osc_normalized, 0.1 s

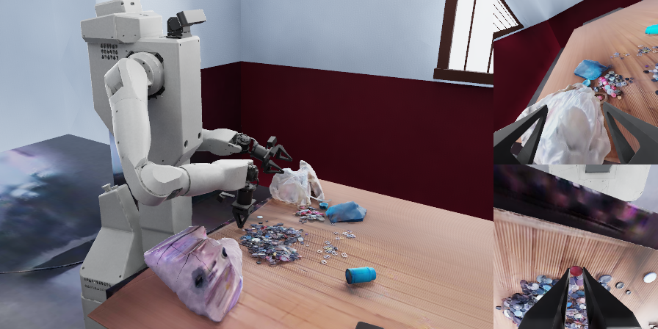R 369 -86 27, -10 -7 -99, 0 100 -7, 22. L 447 244 160, 94 -1 -35, -13 -94 -31, 89. Camera 966 -1655 880, -32 88 -34, 94 34 0

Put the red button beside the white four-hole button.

[0.012, -0.004, 0.007, 0.001, -0.001, -0.004, 0.64, 0.000, 0.000, 0.000, 0.000, 0.000, 0.000, -0.98]
